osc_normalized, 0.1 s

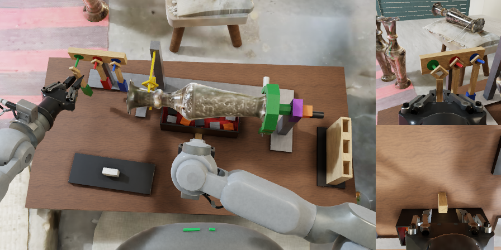R 413 21 224, 41 -3 -91, 7 100 0, 50. L 576 346 309, 83 -30 -47, -34 -94 0, 12. Camera 135 35 1289, 31 1 -95, 4 -100 0

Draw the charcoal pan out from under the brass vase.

[0.024, -0.009, -0.056, -0.004, 0.000, -0.001, 0.14, 0.042, -0.004, -0.010, 0.000, 0.000, 0.000, 1.00]
